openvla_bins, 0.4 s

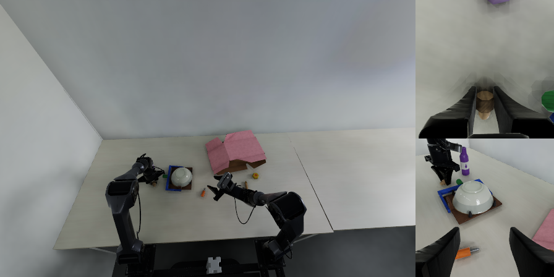R 29 242 915, -77 -15 62, 56 -64 53, 60. L -337 269 1029, -2 64 77, 92 -30 27, 20. Camera 987, 2 -64 -77

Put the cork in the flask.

128 128 128 128 128 128 152 126 128 128 129 91 84 37
